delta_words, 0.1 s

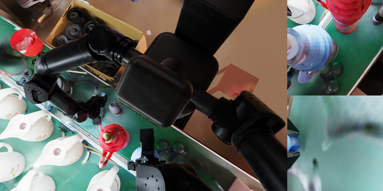R -270 1050 286, 3 82 58, -100 0 5, 31. L 10 711 -87, -3 100 0, 100 3 3, 100. Camera 1076, 0 96 27, 100 0 0

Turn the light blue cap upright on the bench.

R down 4 tipaway 0 close 31 L right 0 close 1
